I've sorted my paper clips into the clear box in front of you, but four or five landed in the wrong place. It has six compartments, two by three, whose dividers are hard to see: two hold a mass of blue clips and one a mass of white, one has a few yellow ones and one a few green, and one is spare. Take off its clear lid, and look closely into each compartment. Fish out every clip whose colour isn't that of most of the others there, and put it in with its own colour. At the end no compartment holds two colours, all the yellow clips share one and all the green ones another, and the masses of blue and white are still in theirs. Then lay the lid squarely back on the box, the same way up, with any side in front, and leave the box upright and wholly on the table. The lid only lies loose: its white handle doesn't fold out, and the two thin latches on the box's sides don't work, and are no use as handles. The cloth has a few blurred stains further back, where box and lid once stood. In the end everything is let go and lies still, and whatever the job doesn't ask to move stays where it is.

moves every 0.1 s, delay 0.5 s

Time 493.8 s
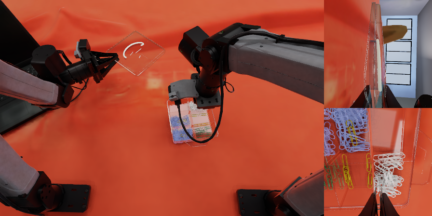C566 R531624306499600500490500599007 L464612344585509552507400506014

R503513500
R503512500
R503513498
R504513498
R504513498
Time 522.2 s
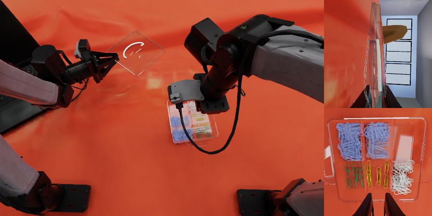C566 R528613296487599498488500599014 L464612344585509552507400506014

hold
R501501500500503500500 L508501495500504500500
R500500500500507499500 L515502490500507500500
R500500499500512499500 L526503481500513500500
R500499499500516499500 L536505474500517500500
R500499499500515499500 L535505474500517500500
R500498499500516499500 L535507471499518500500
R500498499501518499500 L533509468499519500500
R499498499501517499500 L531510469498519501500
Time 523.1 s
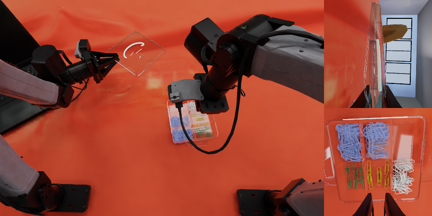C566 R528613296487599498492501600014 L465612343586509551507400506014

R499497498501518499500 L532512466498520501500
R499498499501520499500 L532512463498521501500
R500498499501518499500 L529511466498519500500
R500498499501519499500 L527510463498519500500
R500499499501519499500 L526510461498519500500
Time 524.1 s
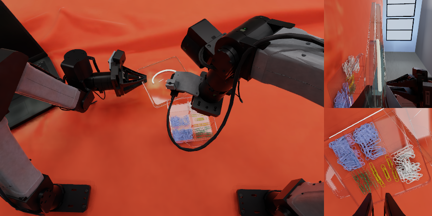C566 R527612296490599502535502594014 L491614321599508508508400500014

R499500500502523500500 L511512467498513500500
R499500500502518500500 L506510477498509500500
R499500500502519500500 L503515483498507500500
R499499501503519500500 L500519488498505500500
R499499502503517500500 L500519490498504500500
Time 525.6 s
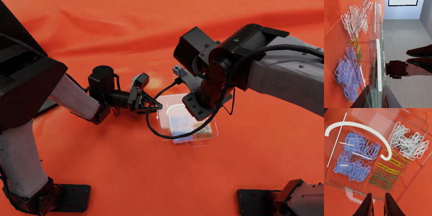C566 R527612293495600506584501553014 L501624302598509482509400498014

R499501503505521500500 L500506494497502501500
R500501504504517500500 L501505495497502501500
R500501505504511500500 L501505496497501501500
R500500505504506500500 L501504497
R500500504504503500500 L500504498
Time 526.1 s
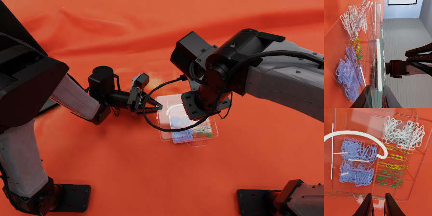C566 R527613292498600509597500526014 L501624302598509481508400497014

R500500504503501500500 L501503498
R500500504503501500500 L501503498
R500499504503500500500 L500503498
R500499502 L500503498
R500500501 L500503498
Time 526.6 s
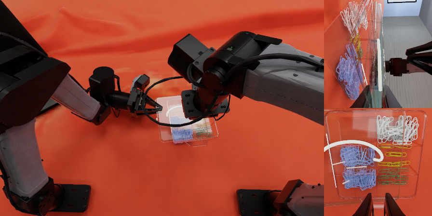C566 R526613292499599510599500512014 L501625301598508480508400497014

L500503498
L500502499
L500502499
L500502499
hold
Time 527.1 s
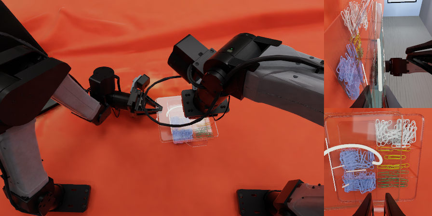C566 R527613293499599513599499511014 L501625301597508479508400498014

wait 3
L499503500500500500540
L500505500500500500540
L500502503502499499528
L499493510507498497500
L499493510506498497500
L499494510506498498500
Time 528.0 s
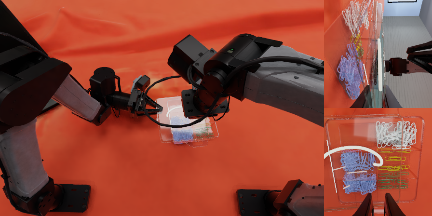C566 R527613293499599513599500511014 L501627299597509478510400501028

L499494510505498498500
L499494510505498498500
R490502499498500500492 L493493517505496498500
R481503499497500499492 L488493523505494498500
R467506498496500499500 L483493528505493499500
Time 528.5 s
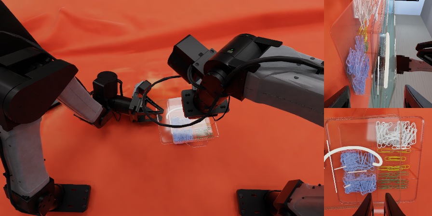C566 R527613293499599513599500511014 L501629298597509477510401503055

R457509499494501499500 L480493531505492499500
R458510498494502499500 L480492529504493499500
R458510497493503499500 L480491527504493499500
R459509496492504499500 L479490527503493499500
R457510495492504499500 L478489527503492499500
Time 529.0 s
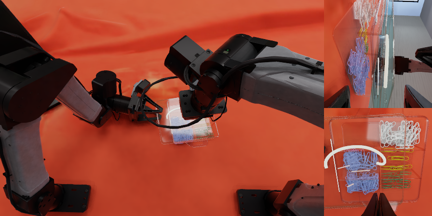C566 R522613293499599512599499513003 L499629301597509480510401503055

R462514494492503498500 L475486529503490500500
R471516494492503497500 L474484528504490500500
R479516494493503497500 L475482527504490500500
R486513496494503498500 L481482522506492499500
R493514496496502498500 L485481519507494499500
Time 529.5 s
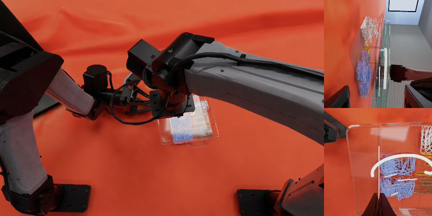C566 R504616294498600507599501513003 L492629309599509487510401503055

R497515497496502498500 L488480517508495499500
R499517498497502498500 L489479516508495499500
R499520499497501498500 L490479516509496499500
R500521499497501498500 L491479515510496499500
R500521499497501498500 L493478514510497499500
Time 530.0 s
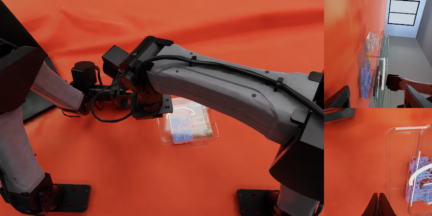C566 R495620293499600502599501512003 L485629315599510497510401509055

R500521499498501498500 L495479513511498498500
R500520499 L496479512511498498500
R500517500 L496479512511498498500
R500514500 L496479511511499498500
R500512500 L496479511511499499500
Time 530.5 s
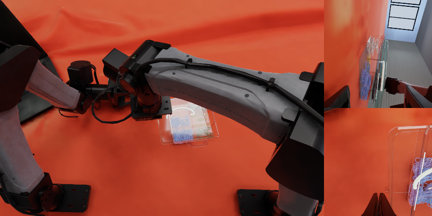C566 R495623293499600502599500512003 L482629317599511500511401511055

R501512499497501498500 L497481510511499499500
R501512499497501498500 L499484508509500499500
R501512499497501498500 L500493504505500499500
R501510499
R500506499
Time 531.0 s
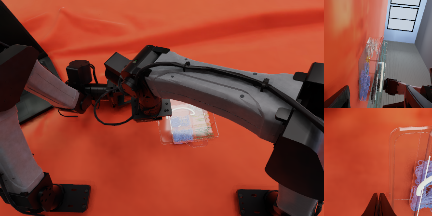C566 R495625293499600502599501512003 L481627318599510501510401510055

hold
L500502499
L500503499
L500503499
L500503498
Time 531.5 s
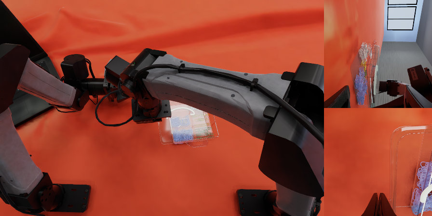C566 R495628292501600500599499512003 L481623320600509502509400501055

L500503498
L500503498
L500503498
L500503498
L500503498
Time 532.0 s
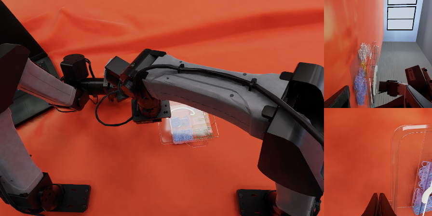C566 R495628292501600499599500511003 L481623320600509503509400501055

L500502499
hold
hold
hold
R500500500500500500540
R500500500500500500540
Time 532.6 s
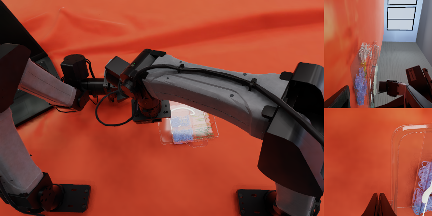C566 R495628292501600499599500511003 L481623320600509502509400502055

R500500500500500500540
R501500500500500500540
R501500500500500500539
R501500500500500500520
R500500500500500500505
R501500500
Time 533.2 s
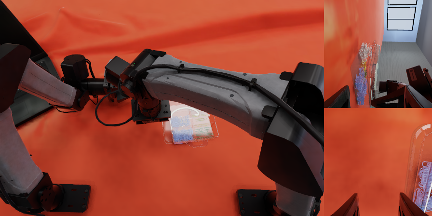C566 R494628292500600499599500511050 L481623320600509502509400502055

R501500500
hold
R500490499500500500483
R500480499501500500483
R514469499503500500490
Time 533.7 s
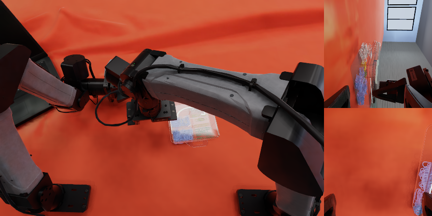C566 R494628292500600499599500511089 L481623320600509502509400502055

R528460501505500501500
R541461502507499502500
R549464504508499502500
R547472507509498502500
R529482507508497502500
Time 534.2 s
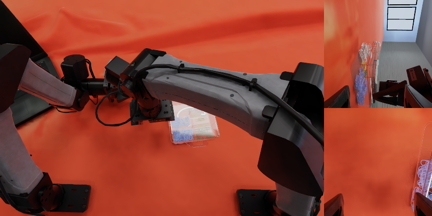C566 R495627292501600499599499511073 L481623320600509502509400502055

R523485507508496502500
R520486508508496502500
R522485507507497503500
R520483508508498503500
R516484508507497503500
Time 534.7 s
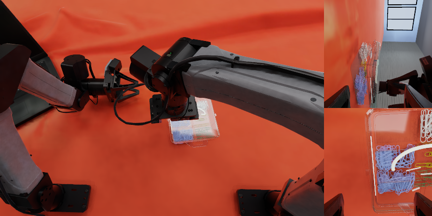C566 R513618290502600503600498509073 L481623320600509502509400502055

R511487506507497502500
R509488506506497502500
R509488506506497502500
R509487506506498502500
R510487506506498502500
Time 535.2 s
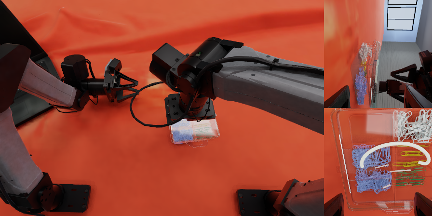C566 R521616291501600506600498510073 L481623320600509502509400502055

R509488506506498502500
R507489506505498502500
R504489505505498502500
R502489505505498502500
R501490505504498502500
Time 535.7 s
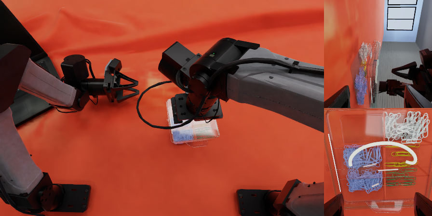C566 R524616291501600508599498510073 L481623320600509502509400502055

R501490505504498502500
R501490505504498502500
R500491504504499502500
R500493503503499501500
R500497502
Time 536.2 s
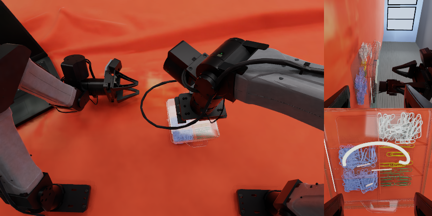C566 R526615291501600509599498511073 L481623320600509502509400502055

hold
hold
hold
hold
hold
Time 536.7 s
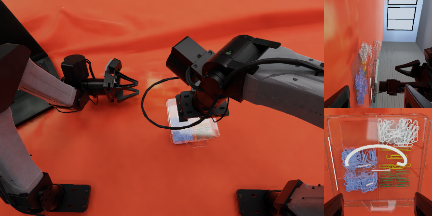C566 R526613292499599513599499512073 L481623320600509502509400502055

hold
hold
hold
hold
hold
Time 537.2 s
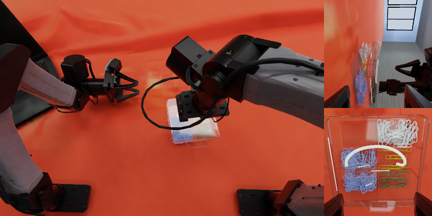C566 R526613292499599513599499512073 L481623320600509502509400502055

hold
hold
hold
hold
hold
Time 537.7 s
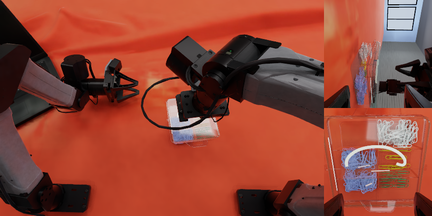C566 R526613292499599513599499512073 L481623320600509502509400502055

done
